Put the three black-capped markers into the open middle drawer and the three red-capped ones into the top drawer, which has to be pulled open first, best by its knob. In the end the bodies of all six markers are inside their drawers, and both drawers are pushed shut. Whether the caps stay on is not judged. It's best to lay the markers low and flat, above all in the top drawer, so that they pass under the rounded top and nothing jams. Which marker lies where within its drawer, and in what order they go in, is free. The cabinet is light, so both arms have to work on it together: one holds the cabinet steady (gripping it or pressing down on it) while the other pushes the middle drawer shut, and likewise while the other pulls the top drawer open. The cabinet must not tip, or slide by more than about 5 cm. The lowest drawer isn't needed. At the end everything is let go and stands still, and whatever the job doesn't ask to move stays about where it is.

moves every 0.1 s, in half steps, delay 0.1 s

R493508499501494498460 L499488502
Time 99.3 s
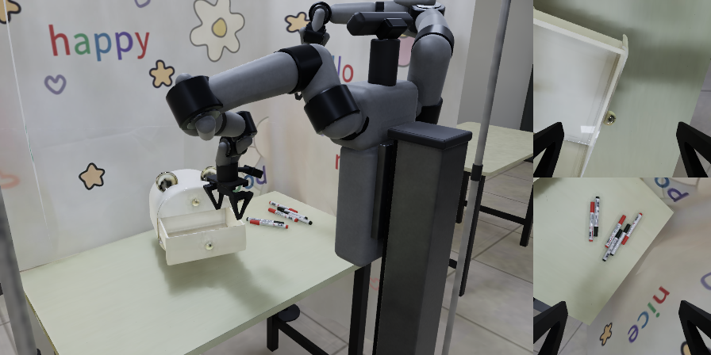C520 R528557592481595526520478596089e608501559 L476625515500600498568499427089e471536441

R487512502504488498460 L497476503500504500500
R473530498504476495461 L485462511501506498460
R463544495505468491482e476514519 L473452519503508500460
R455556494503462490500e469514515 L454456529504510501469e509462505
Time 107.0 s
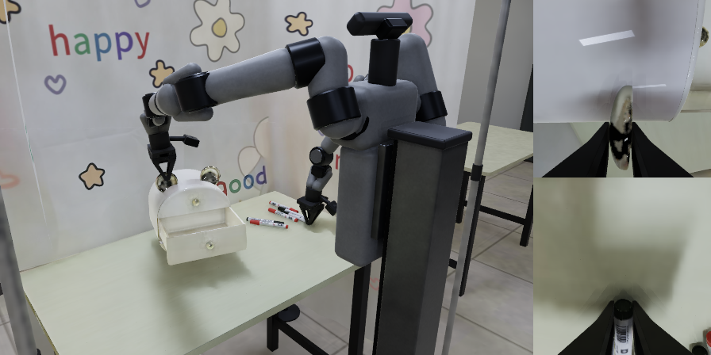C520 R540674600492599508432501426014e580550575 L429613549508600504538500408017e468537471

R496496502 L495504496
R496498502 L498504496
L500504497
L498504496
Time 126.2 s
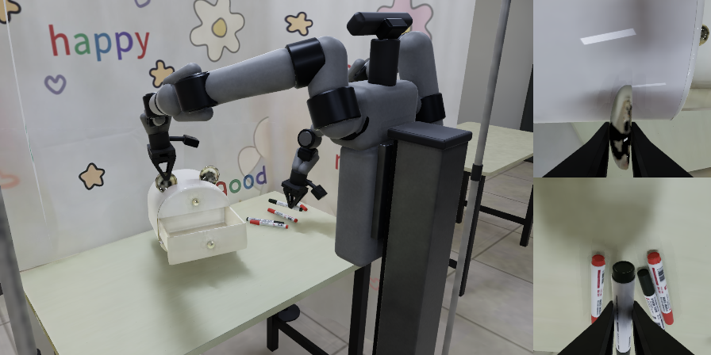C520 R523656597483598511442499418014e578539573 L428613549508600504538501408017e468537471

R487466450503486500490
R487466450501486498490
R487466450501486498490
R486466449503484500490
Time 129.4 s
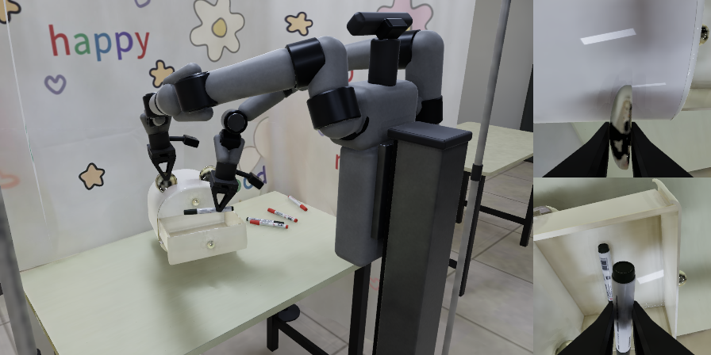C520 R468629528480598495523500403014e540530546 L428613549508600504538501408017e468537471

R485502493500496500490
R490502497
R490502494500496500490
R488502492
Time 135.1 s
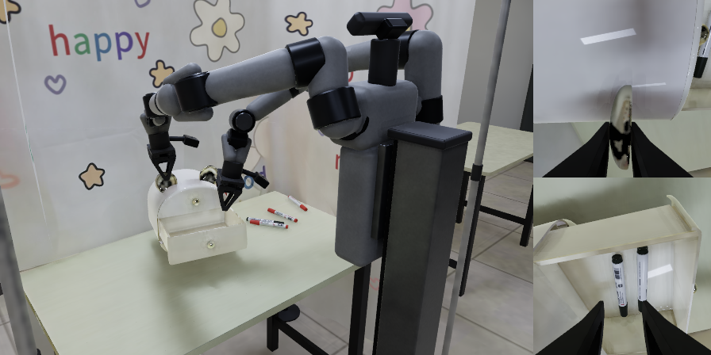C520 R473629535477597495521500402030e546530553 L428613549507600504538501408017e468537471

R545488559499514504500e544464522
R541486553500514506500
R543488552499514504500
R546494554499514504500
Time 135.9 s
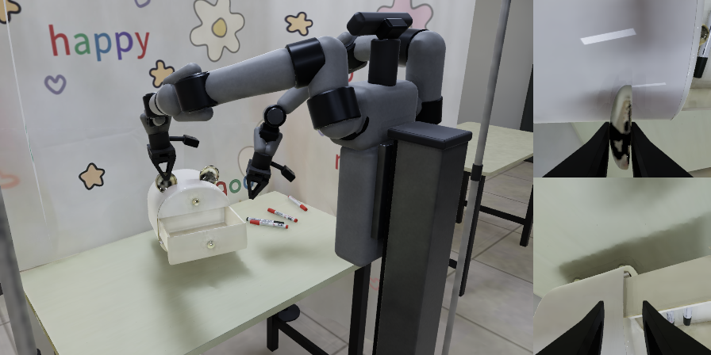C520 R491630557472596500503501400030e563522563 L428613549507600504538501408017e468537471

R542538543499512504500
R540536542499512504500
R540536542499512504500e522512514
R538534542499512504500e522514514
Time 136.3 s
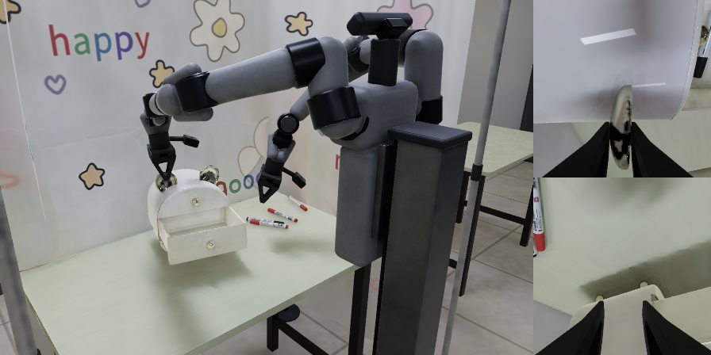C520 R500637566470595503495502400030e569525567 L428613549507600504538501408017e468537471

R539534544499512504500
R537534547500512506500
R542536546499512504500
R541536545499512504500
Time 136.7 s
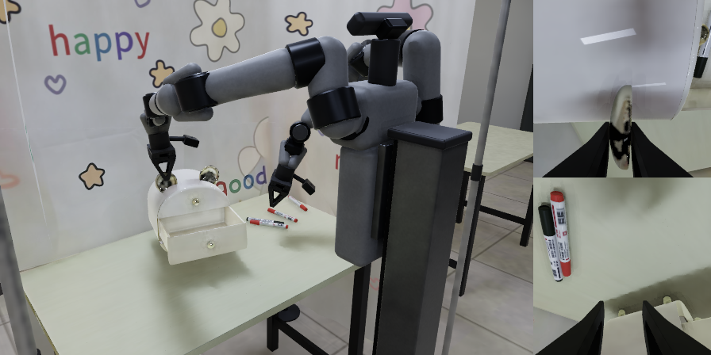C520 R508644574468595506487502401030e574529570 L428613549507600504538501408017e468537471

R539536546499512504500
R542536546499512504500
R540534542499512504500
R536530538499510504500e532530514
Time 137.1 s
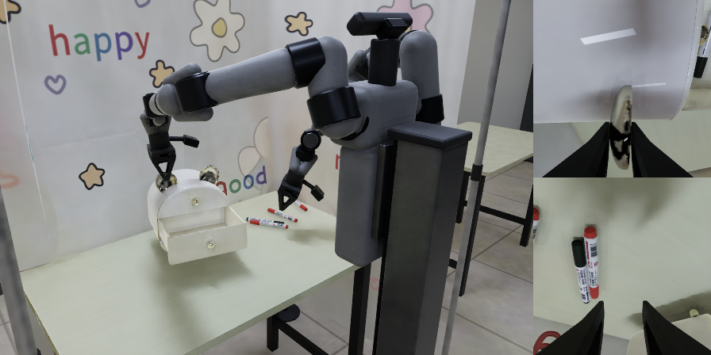C520 R516651583466594509479501402030e578533572 L428613549507600504538501408017e468537471

R525524526497508503500e529526512
R518518523497508503500
R513512519499506504500
R509508518499504504500
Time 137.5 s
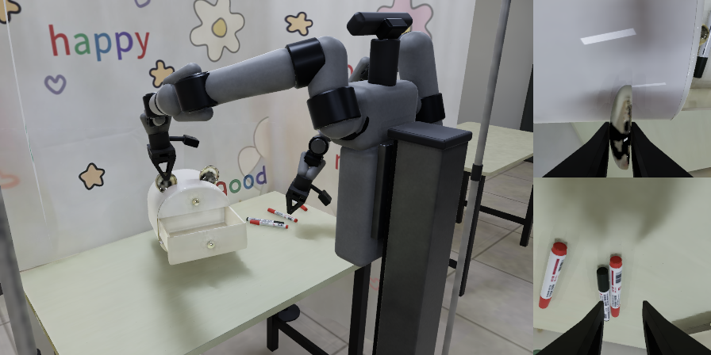C520 R522657588466594510473501404030e583538574 L428613549507600504538501408017e468537471

R507508516
R506506515500504503500
R502504510
R502504510
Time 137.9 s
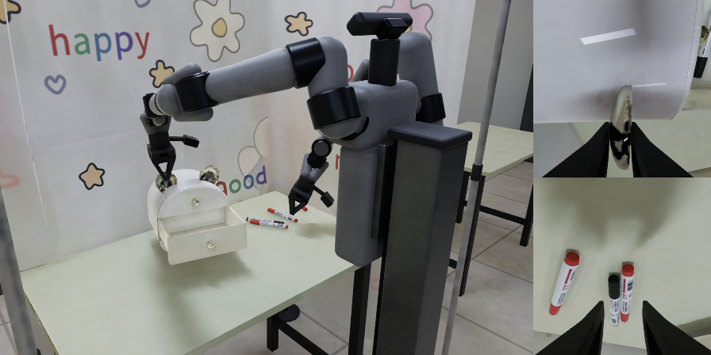C520 R524659591466593511471500404030e584539575 L428613549507600504538501408017e468537471

R502504513e516512506
R506506515500504503500e517514504
R506504508
hold
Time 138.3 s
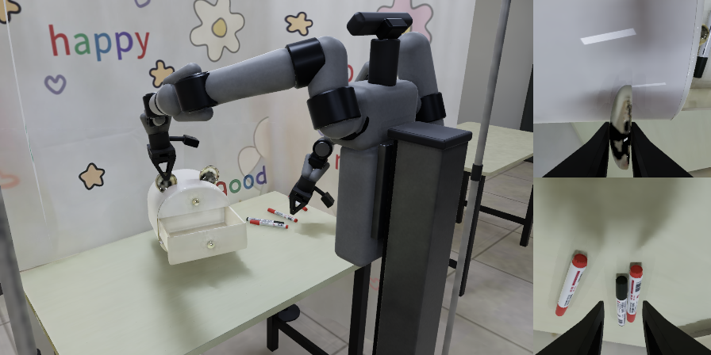C520 R525659593465593511470500405030e586541575 L428613549507600504538501408017e468537471

hold
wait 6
R499510502
R497518503
R495534503
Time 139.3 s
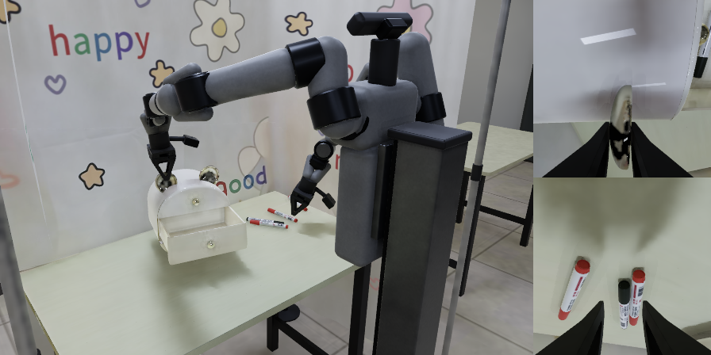C520 R526661594465593512468500405030e586543575 L428613549507600504538501408017e468537471

R487544497
R485546490
R491542489
R490526494
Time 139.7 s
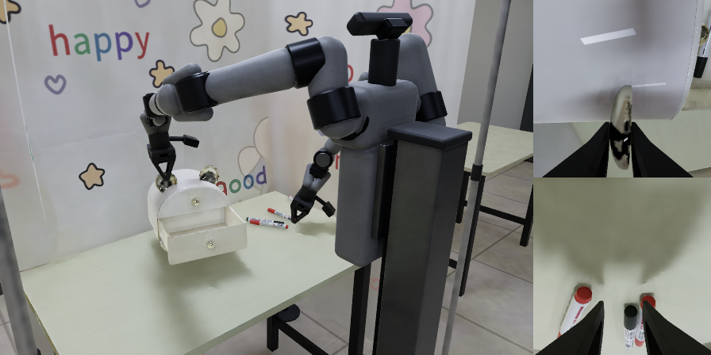C520 R526669595466593512468501405030e584549575 L428613549507600504538501408017e468537471

R487514497
R479504500
R472500502
R462498505
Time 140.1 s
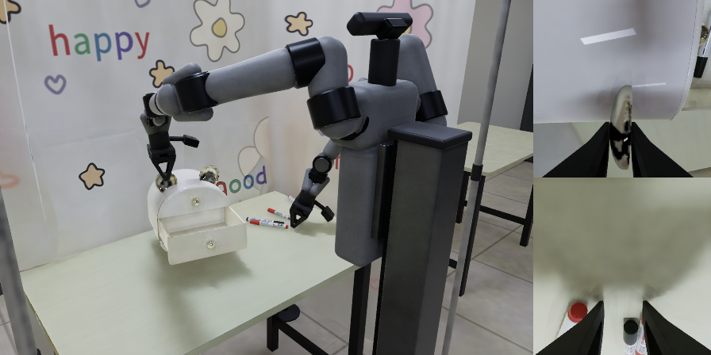C520 R525673595465593512468500405030e582553575 L428613549507600504538501408017e468537471

R456498505
R451498506
R449500504
R467500499
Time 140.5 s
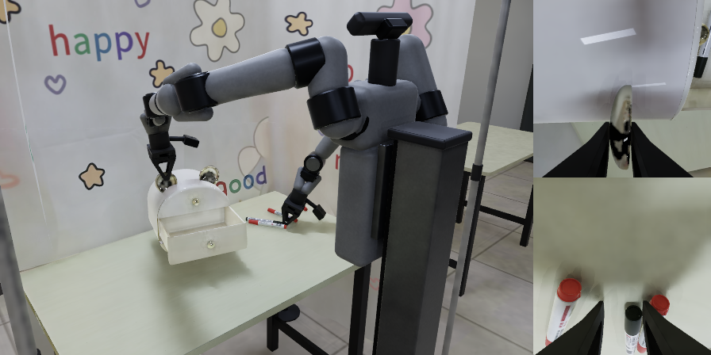C520 R518672598465593513468501405030e578555574 L428613549507600504538501408017e468537471

R471500497
R473502501
R466500503
R475500495
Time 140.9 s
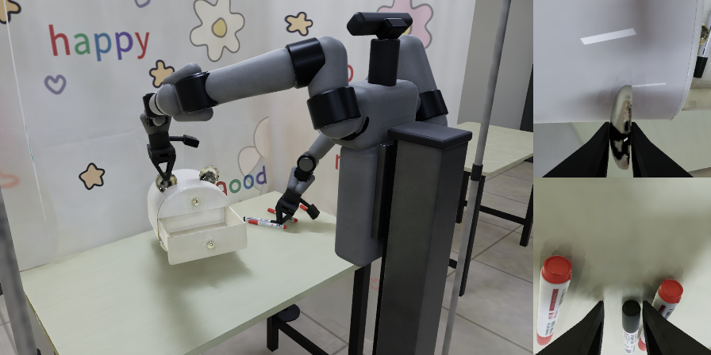C520 R513672599465593513468501405030e574557573 L428613549507600504538501408017e468537471

R481500495
R483500499
R479498500
R477498499
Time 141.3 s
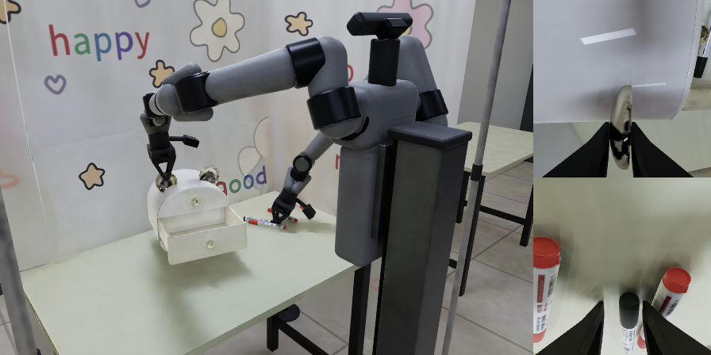C520 R510673600465593512468501405030e571558572 L428613549507600504538501408017e468537471

R483500496
R485500496
R487500497
R488498498499498502477
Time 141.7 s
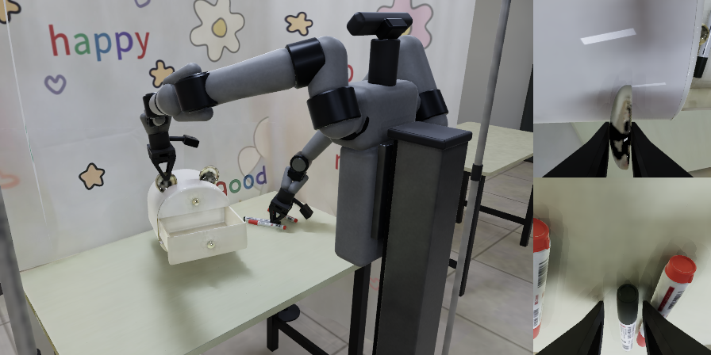C520 R508673600465593512468500405030e570559571 L428613549507600504538501408017e468537471

R491498495499498502477
R494500495500498500490
R494500495500498500494
R494500495500498500494
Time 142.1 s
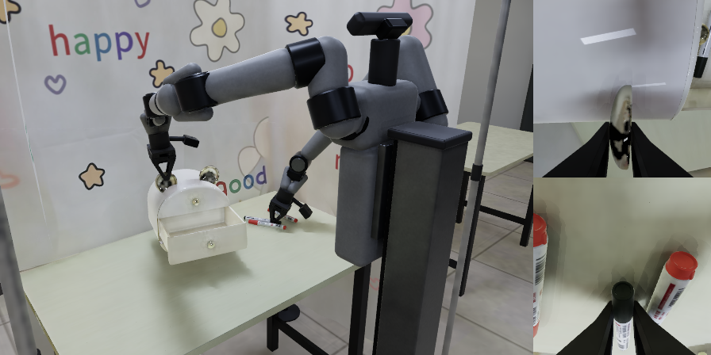C520 R507673600465593512469500405015e569559571 L428613549507600504538501408017e468537471

R494500498500500500494
hold
hold
hold
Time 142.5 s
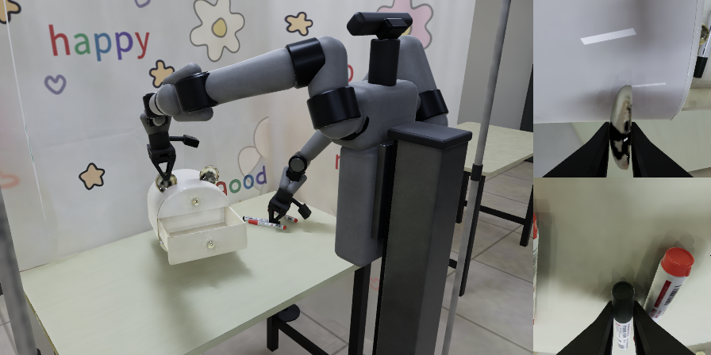C520 R506673600464593511469500405015e569559571 L428613549507600504538501408017e468537471

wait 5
R500488500
R500478500
R501458493500498500490
R504440495502498501490
R507438485503494500490
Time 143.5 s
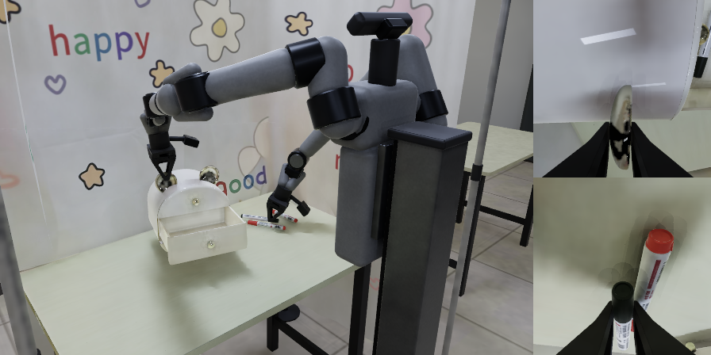C520 R505667597464593510471499404015e570555572 L428613549507600504538501408017e468537471

R506442474503494500490
R505446460501492498490
R505448457501490498490
R504448459501490498490
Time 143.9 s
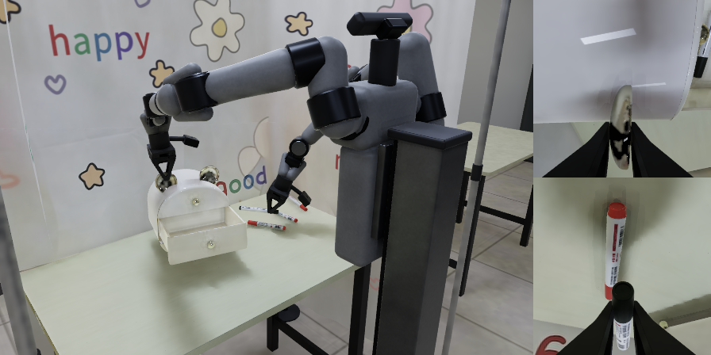C520 R504656589463592508477499403015e574544573 L428613549507600504538501408017e468537471

R505448460501492498490
R505448457501492498490
R505448457501492498490
R505448457502492501490
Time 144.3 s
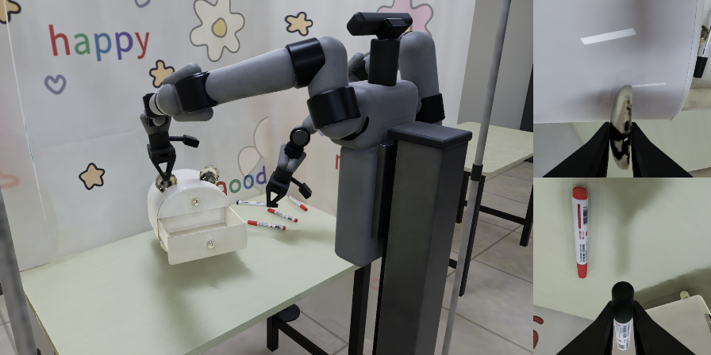C520 R504646579463593505485499401015e576535572 L428613549507600504538501408017e468537471

R505450457502490501490
R508450457501492498490e503446481
R505450457501492498490e500446479
R499448455503490500490
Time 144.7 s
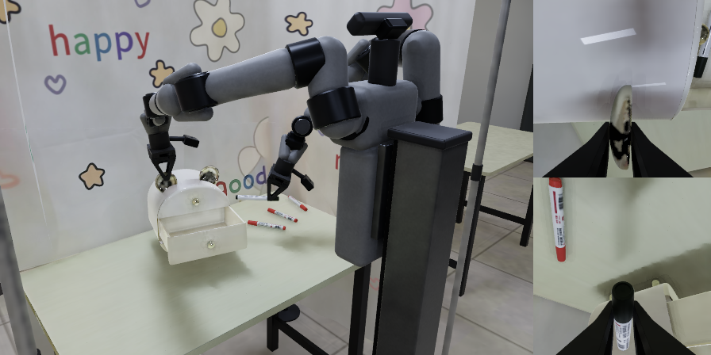C520 R504636569463593503491499400015e578525570 L428613549507600504538501408017e468537471

R494448448500490500490
R499448449500490500490
R495446454502490501490
R483456455502490501490
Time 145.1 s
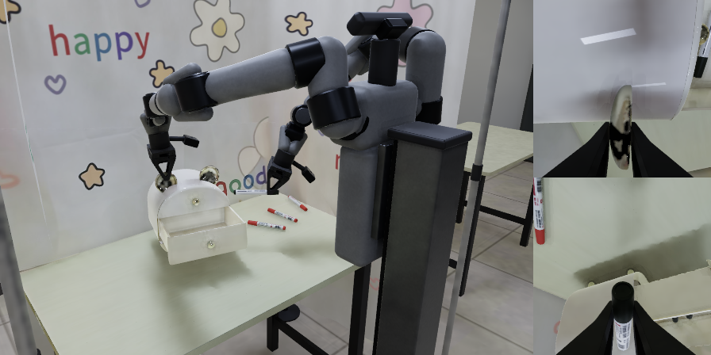C520 R504627558463593500500500400015e578518567 L428613549507600504538501408017e468537471

R475468461502492501490
R461486459500490500490
R448498453498488499490
R438502458500490500490
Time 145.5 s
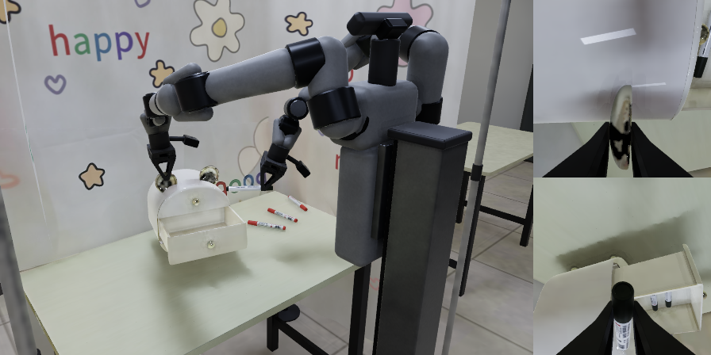C520 R497621550462593498507501400015e574515564 L428613549507600504538501408017e468537471

R444508458498490499490e441512479
R445510456498490499490e441514477
R441506455498488499490
R442506454498488499490
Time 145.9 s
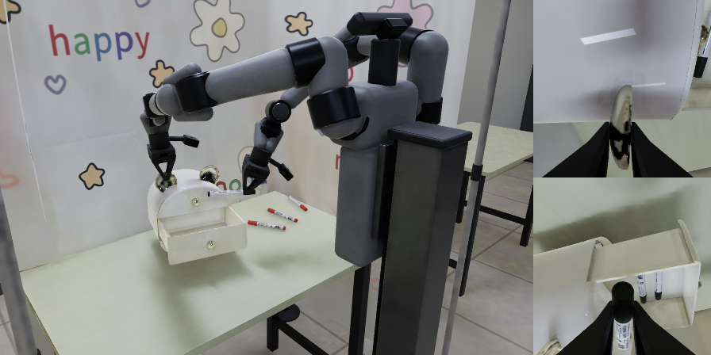C520 R485622544462593496514502401015e563518560 L428613549507600504538501408017e468537471

R441506455497488500490
R447508455497488500490
R450506463500490500490
R465506470500492500490
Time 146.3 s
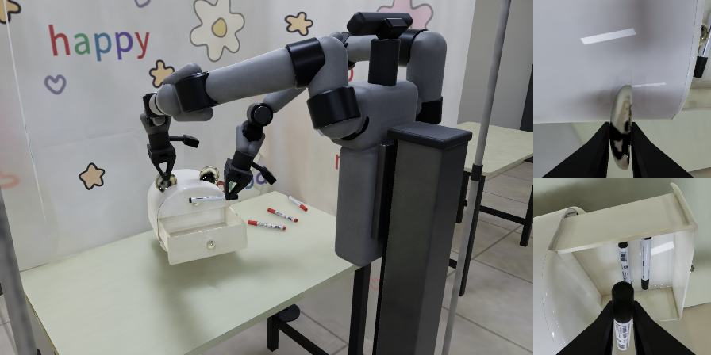C520 R473623536463593493521500402015e553523556 L428613549507600504538501408017e468537471

R471504475498494499490
R477504481498494499490
R476502482
R483502483e483502480
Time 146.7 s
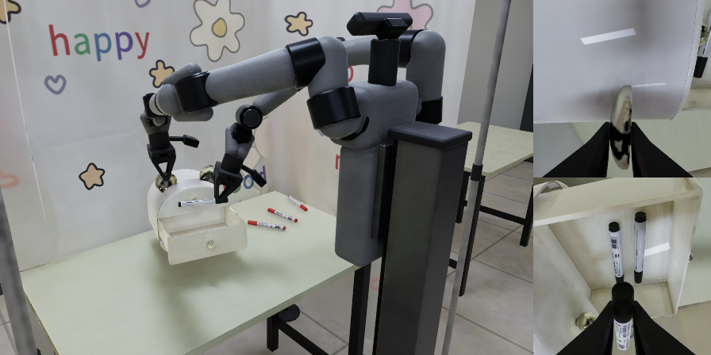C520 R467624532463593491525500403015e548525553 L428613549507600504538501408017e468537471

R486502488500496500490e484500481
R491502492
R492502494
R492504494500498500490
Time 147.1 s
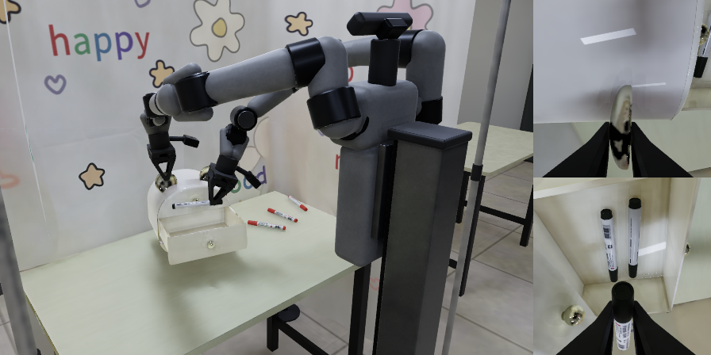C520 R463624529463592490527500404015e545526550 L428613549507600504538501408017e468537471

R491502492
R495504493
R500502497
hold
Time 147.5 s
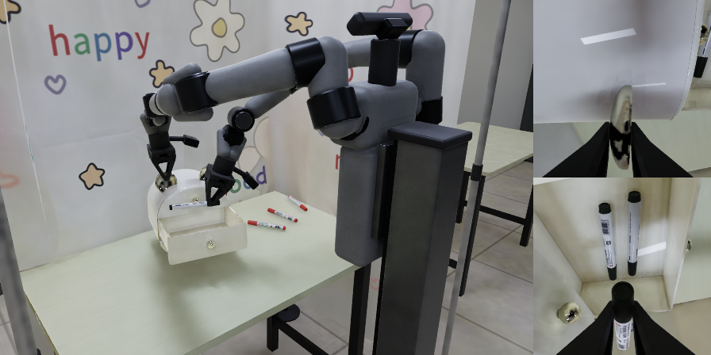C520 R462624528463592490527500404015e544527549 L428613549507600504538501408017e468537471

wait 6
R502512504501498498490
R502524504
R502546504
R504562501
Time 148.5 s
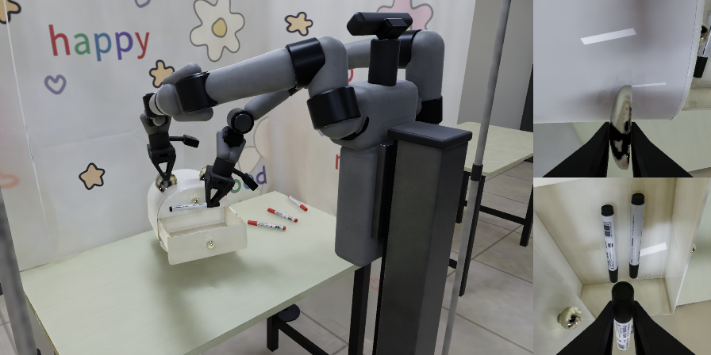C520 R462627529464593490528501404015e543529549 L428613549507600504538501408017e468537471

R503566497
R501560493
R498540493
R498532493
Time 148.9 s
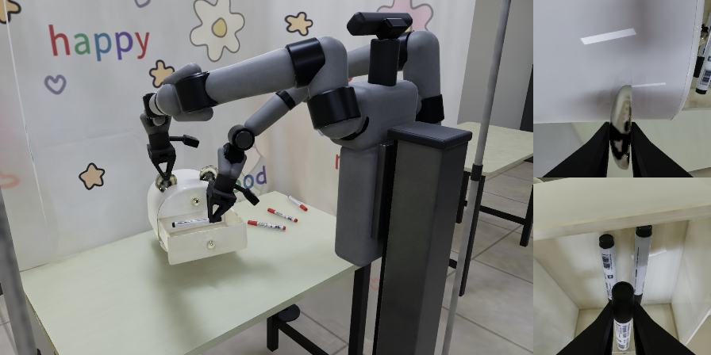C520 R463638529464593490528500404015e541537549 L428613549507600504538501408017e468537471

R497530497
R498530499
R500526497
R498520496
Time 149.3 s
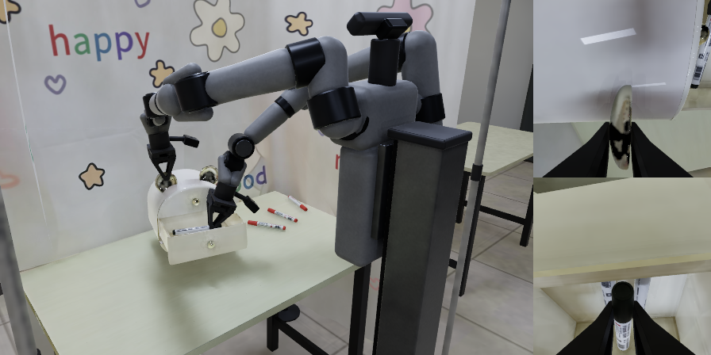C520 R462644530464593490528501404015e540542549 L428613549507600504538501408017e468537471

R501514496
R500512497
R498514499
R500516497
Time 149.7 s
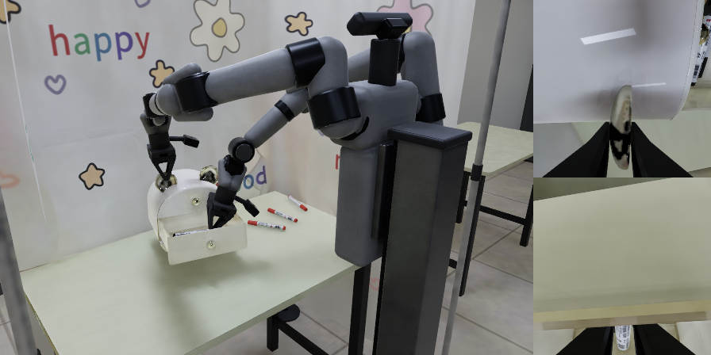C520 R462646530464593490528500404015e540544549 L428613549507600504538501408017e468537471

R501516496
R498510496500498500514
R498504499500498500510
R498502499500500500508
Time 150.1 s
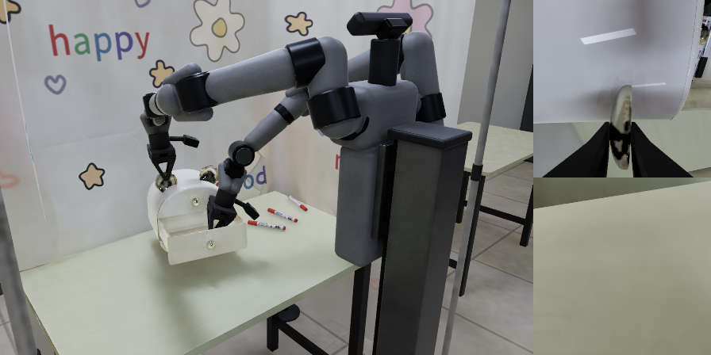C520 R462649529464593490528500404020e540546548 L428613549507600504538501408017e468537471

hold
hold
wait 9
R501486498
R500472500
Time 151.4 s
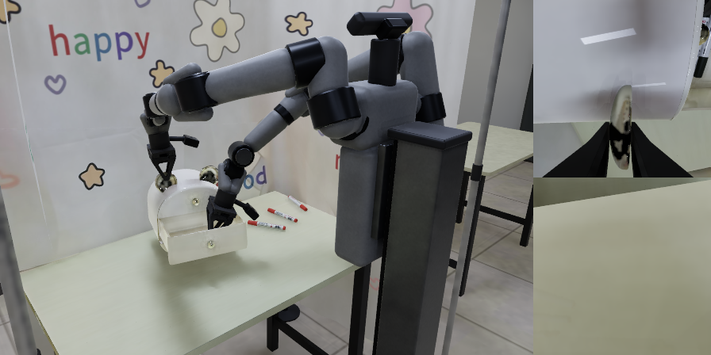C520 R462649529464593489529500404024e539545548 L428613549507600504538501408017e468537471

R497442500
R496418507
R495416506500508503500
R499426502500514503500
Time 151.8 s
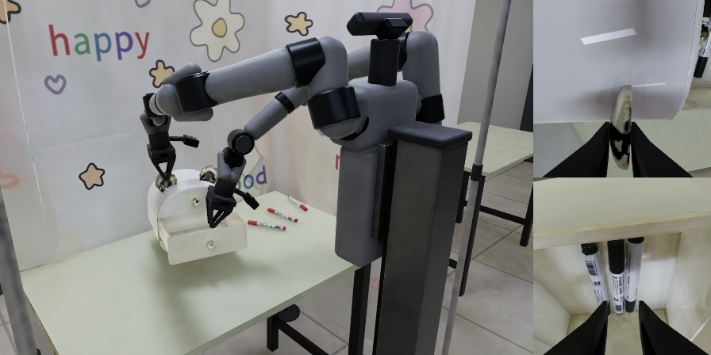C520 R462638527464593489529500404024e541538549 L428613549507600504538501408017e468537471

R504452493502524501516
R503470484502532501516
R502478476500536503509e507478501
R503482474500538503500e507480498
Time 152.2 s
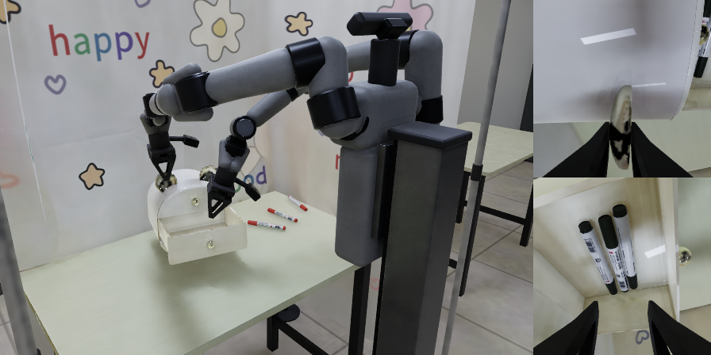C520 R463630524463593496511500401039e543531550 L428613549507600504538501408017e468537471

R504482477500538503500
R507486477500540503500
R502488476500540503500
R500492472500538503500
